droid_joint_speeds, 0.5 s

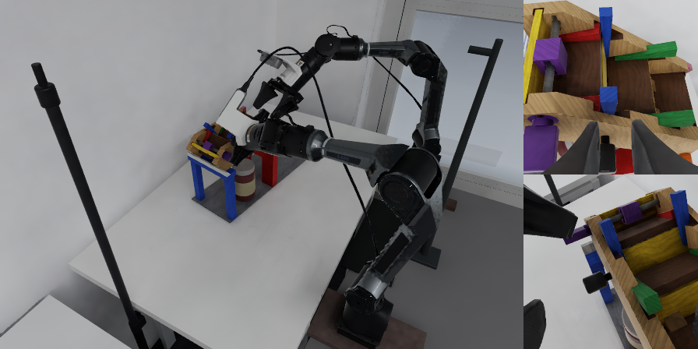R joints 28 101 -96 41 47 -43, 386 29 295, 38 73 -57, 83 -54 -13, 88. L joints -9 80 -65 -52 32 16, 396 149 273, 70 -50 -52, -14 -80 58, 18. Camera -27 787 775, 38 -68 -63, -87 -49 0

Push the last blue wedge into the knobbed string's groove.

[0.00, 0.00, 0.00, 0.00, 0.00, 0.00, 0.00, -0.01, 0.00, 0.00, 0.03, -0.01, -0.03, 0.81]
